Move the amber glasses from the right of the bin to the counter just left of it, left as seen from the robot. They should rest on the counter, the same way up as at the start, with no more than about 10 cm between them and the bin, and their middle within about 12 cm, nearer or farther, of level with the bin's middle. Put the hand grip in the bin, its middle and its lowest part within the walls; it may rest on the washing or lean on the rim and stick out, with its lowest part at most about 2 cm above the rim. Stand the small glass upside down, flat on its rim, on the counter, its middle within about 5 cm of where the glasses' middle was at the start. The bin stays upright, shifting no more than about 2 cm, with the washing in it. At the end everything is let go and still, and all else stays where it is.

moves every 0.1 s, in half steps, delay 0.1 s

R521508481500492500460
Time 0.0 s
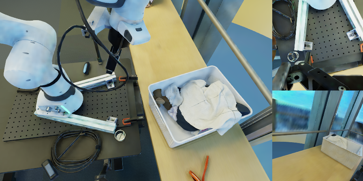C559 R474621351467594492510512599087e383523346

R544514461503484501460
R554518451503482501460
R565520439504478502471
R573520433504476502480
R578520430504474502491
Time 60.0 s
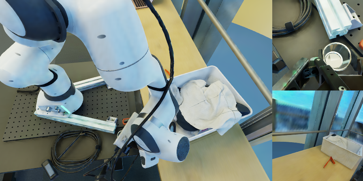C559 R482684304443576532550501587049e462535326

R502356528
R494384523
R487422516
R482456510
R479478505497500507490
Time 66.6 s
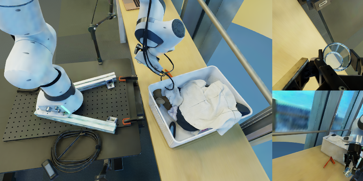C559 R505671408465585539415454525049e453527355

R565548582540466466490
R568546579540466466490
R571546575540466466490
R571544573541468465490
R573544572541468465490
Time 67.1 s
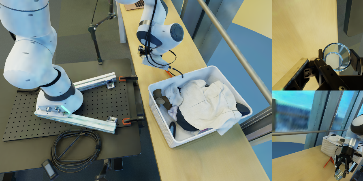C559 R512677421471582549405471493049e463534356

R573544572541468465490
R573546572541468465490
R567556566537474470490
R561562558533480473490
R554564548527486479490
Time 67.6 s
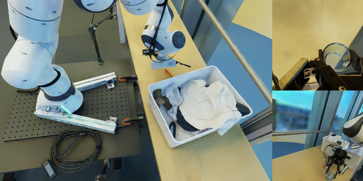C559 R518683430473578557405489470049e472541354

R548560542524492482490
R542546534520496487490
R537538526515500490490
R534532518512502492490
R532530515510504493490
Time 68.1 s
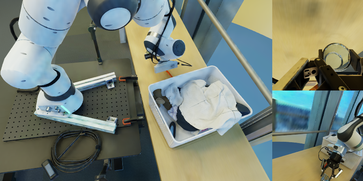C559 R521691433474575561407496464049e479549353

R529530514508504494490
R528528513508506494490
R527530511508506494490
R525530512508504494490
R525524512508504494490
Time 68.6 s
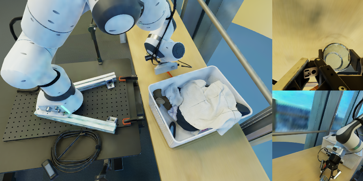C559 R521695433474575561407497464049e481552353

R525520512507504496490
R527516511507506496490
R526512509507506496490
R524512510507506496490
R523512509507504496490
R523512509507504496490
R523512509507504496490
R523512509507504496490
R523512509507504496490
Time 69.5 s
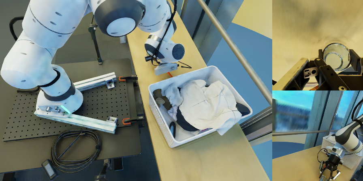C559 R522695434474574562407498464049e483554352

R520512508507506496490
R514510507506504498490
R508506504
R505500504
hold
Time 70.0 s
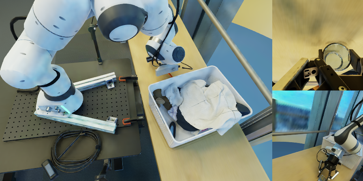C559 R524697435476573564406500466049e484556351

hold
hold
hold
R498502501500500500523
R498502501500500500523
R498502501500500500523
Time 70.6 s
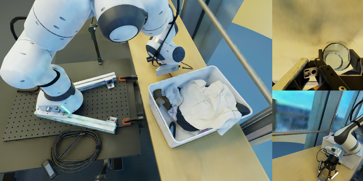C559 R524697435476573564406500466056e484556351

R500500500500500500516
R500500500500500500507
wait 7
R500500500492500496500
R500500500484500494500
R499498498468500488500
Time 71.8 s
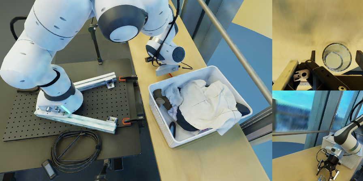C559 R525697435477574564406501466072e483555354

R496494498454500485500
R494488495444500482500
R490480492439500481500
R488476486438502479500
R489476481438504477500
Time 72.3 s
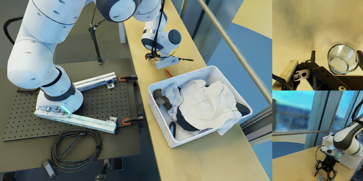C559 R525699437486592537407500464072e475551371

R491476477441504477500
R493478476441504477500
R496480476443506476500
R494480477442506479500
R494482480443506480500
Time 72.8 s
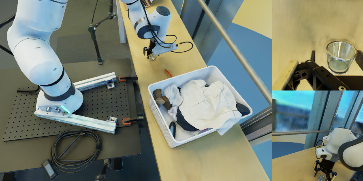C559 R524697436499600502407500463072e461547390

R499482484443506480500
R507486488444506478500
R512492489443506476500
R513498491442506474500
R516500492442506474500
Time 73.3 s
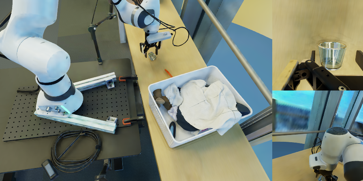C559 R522695435510595470407498464072e448552404

R520500494440504473500
R523500494439504471500
R525498495441504470500
R528496498440502468500
R529494500440502468500
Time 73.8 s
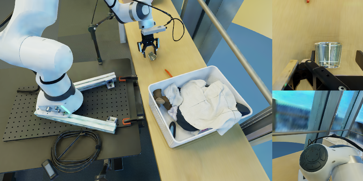C559 R521696434518580442407496464072e441563415

R528492503441502467500
R528490503450502469500
R528490505456500472500
R527486504472500476500
R527484504482500481500
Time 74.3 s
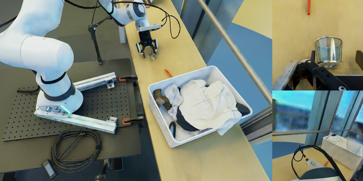C559 R521698434526558423407495465072e438579422

R524478500489502483500
R521474498493502486500
R518474498494502487500
R515476497494502487500
R512478497494502487500
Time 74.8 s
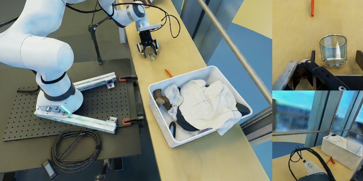C559 R523698435527556422407496465072e438583423

R511480495494502487500
R511480495494502487500
R511480495494502487500
R511480495494502487500
R512480497494502487500
R512480497495502489500
R511484498496502491500
R508486497496502491500
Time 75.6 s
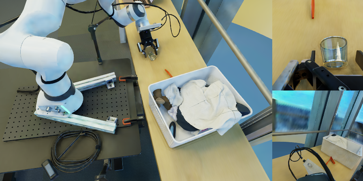C559 R523697435528555421406497465072e438584423

R508488497497502492500
R508488497497500492500
R508488497497500492500
R508488497497500492500
R507490496497502492500
R507490496497502492500
R505490497498502494500
R503492498
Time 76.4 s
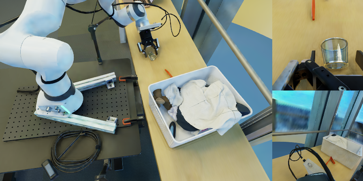C559 R524696435528554421406498465072e438584423

R503492498
R503492498
R503492498
R503492498
R503492498
R502494499
R500496500
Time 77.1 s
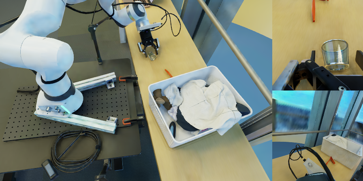C559 R524695434529553420406500466072e438584423

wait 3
R498504501500498500500
R497510499500496500500
R497510499
R497510499
R499510498
R499508498
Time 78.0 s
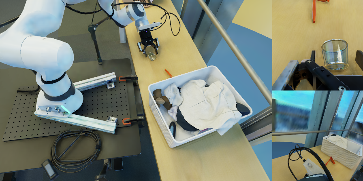C559 R524695435530552420406500465072e438584423

R501508497
R501508497
R501508497
R501508497
R501508497501498502460
R499508498501498502460
R499508498503498501460
R500506500503498501460
R500506500503498501460
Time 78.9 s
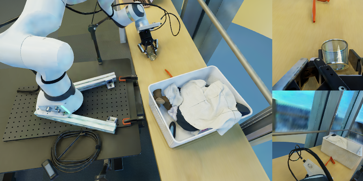C559 R524696434530552420406500465046e438584424

R500506500503498501460
R500506500503498501460
R500506500503498501460
R500506500
R497506499
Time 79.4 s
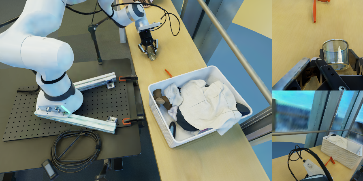C559 R524696435531552420407500464046e438584423

R497506499
R497506499
R497466499
R497426499
R496396498
R493376497
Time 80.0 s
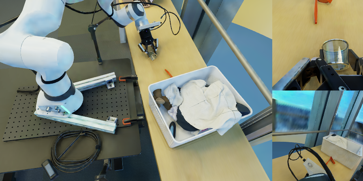C559 R526689436533553421407502463046e437580423

R489400495
R486432490499502506490
R485460486495502506490
R489476483492502506490
R490482485492500506490
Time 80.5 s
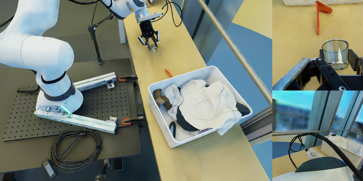C559 R525681436532554422407503464046e435572421

R492480488493500504490
R493480493493500504490
R494478495493500504490
R497478495496500505490
R497478495496500505490
R497478495496502505490
R497478495496502505490
R497478495496500505490
R497478495496500505490
R497478495496502505490
R500464468498506504490
R504450442502512503490
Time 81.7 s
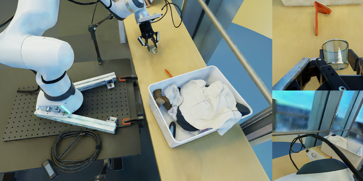C559 R525682435532554422407503464046e435571420

R506444431504514502490
R507438421508516502490
R504438417511518502490
R502438414514518503490
R501438410516518502490
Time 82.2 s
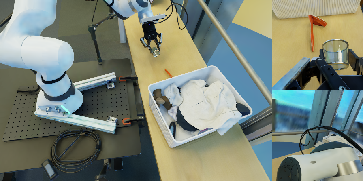C559 R528673420524556421404504473046e436561415

R501438410516518502490
R501438410516518499490
R501440412516518499490
R501440412516518499490
R502440414516518499490
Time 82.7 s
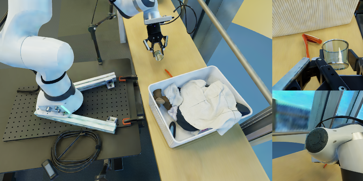C559 R529665405518560422402507483046e438550408

R502440414516520499490
R505438415516520499490
R506440416516518499490
R506438416516518499490
R506438416518518498490
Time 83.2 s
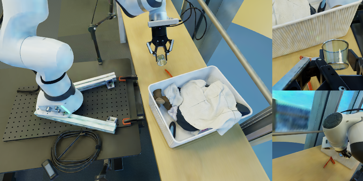C559 R531657389510565425401509495046e440540397

R507440418518518498490
R509440417518518498490
R512440417518518498490
R513442419519518497490
R516446417521518495490
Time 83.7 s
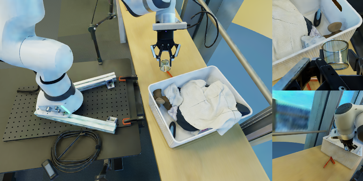C559 R533648371502571430401511508046e441531384

R518448416523518494490
R520452419524516493490
R526458417528516491490
R530464417529516490490
R532466418529516490490
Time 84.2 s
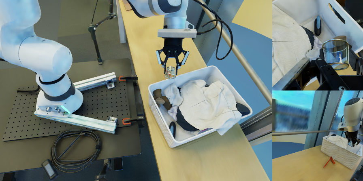C559 R538643355499580440403514521046e441525371

R536472418534514489490
R539476418535514488490
R543480418537514487490
R544484419541514486490
R547486420540514485490
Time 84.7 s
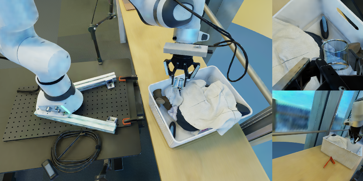C559 R544643341500589455407517533046e442523361

R550486417540514485490
R552486416539514483490
R555486417539512483490
R557486413538512481490
R559488412536512483490
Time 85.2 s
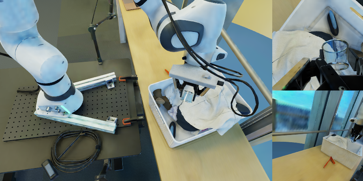C559 R551644325507598481415516549046e445523354

R565490410534512482490
R570488411531510481490
R576488410531510481490
R579488410530510480490
R578494408530510480490
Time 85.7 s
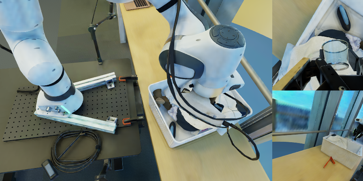C559 R558644311516599500422513561046e450525350

R576502410531508481490
R571504420530506484490
R568516425530506484490
R567528428529504483490
R563534433526504482490
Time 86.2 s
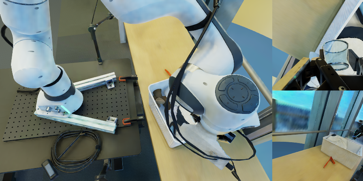C559 R565649294528594516432508572046e462532344

R558548436525502483490
R554556441522502483490
R553558450521500481490
R550564452519500482490
R546566454518500480490
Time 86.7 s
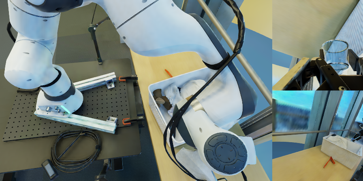C559 R568661284536590524437504578046e471540337

R546566454518500480490
R545568452517500479490
R547570451517500479490
R546568450517500479490
R546572454514498478490
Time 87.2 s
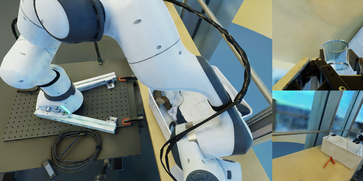C559 R569676277543585530443500582046e478551328

R547570459514498478490
R546564464513496479490
R546548471509496482490
R544538480506494484490
R543526488504492485490
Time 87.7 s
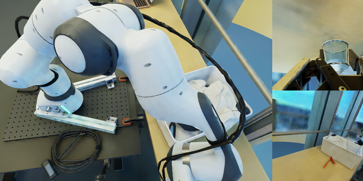C559 R570691271547582533446498584046e482561321

R542520494504492485490
R540514495503492486490
R536510492503492486490
R533502492502492484490
R532500490502492484490
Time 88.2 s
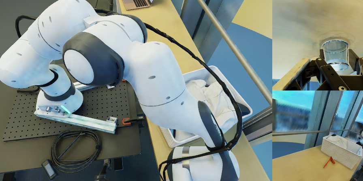C559 R571697271547581534445497584046e484566319

R532500490503494486490
R530504491503494486490
R529504493501494487490
R527506494501492487490
R525508495502492489490
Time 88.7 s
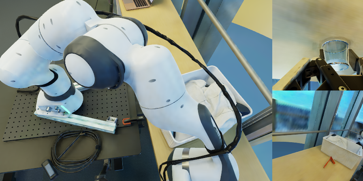C559 R572697271549581534445498584046e484567318

R525508495502492489490
R524508496502494489490
R524508496502494489490
R522508497502494489490
R522508497500492490490
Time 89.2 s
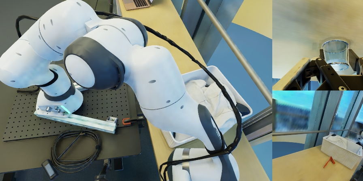C559 R572697270549580534445498584046e484568318

R522508497500492490490
R522508497500492490490
R522508497500492490490
R521508495500492490490
R521508495500492490490
R518508498502494492490
R515506497502494492490
R513506498503496493490
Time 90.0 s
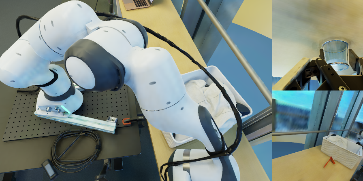C559 R573697270550580534444499583046e485568318

R513506498503496493490
R513506498501496494490
R513506498501496494490
R513506498501496494490
R513506498501496494490
R513506498501496494490
R512506499501496494490
R507506500
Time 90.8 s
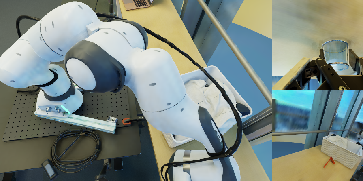C559 R575697270551578535443500582046e485569317

R503506501
R500506500
R498506501
R498506501
R498506501
R498506501
R498506501
R498506501
R497506502
R497506502
R497506502500500500521
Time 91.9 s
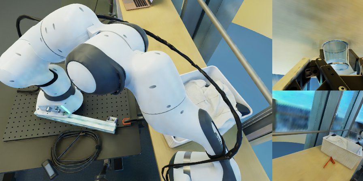C559 R575697270552578536443500582046e485570316

R497506502500500500521
R497506502500500500521
R498502501500500500514
R505490497499500498505
R500500500500500500500
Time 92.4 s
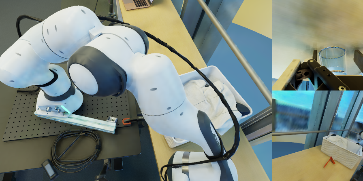C559 R574700271551578536443499582067e485571316

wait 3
R499486498
R499474498
R497430495
R497386492
R496354493
R490336500
R481354508
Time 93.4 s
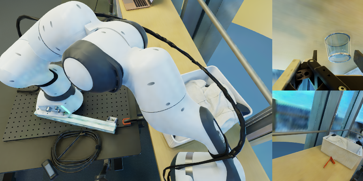C559 R577688267552578535442502581067e483566317

R475380517503502505500
R471422522504502507500
R470452523504502507500
R471472522504502507500
R472478519503502508500
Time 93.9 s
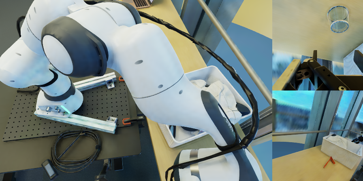C559 R577676267553577536442502581067e479558318

R475476517503502508500
R478474515502502506500
R480472513502502506500
R479472512502502506500
R479472512502502506500
R479472512502502506500
R479472512502502506500
R479472512502502506500
